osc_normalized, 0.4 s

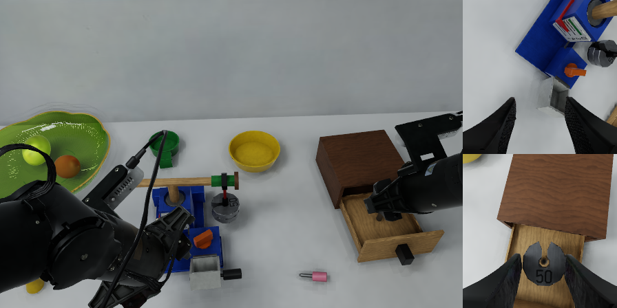R 355 -211 70, 49 13 -86, 26 -96 1, 44. L 246 112 92, 34 -22 -91, 61 -69 39, 49. Camera 8 25 540, 69 0 -72, -3 -100 -3

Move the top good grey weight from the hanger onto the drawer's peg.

[-0.002, 0.002, -0.049, 0.000, 0.000, 0.000, 0.21, 0.000, 0.000, 0.000, 0.000, 0.000, 0.000, 0.00]
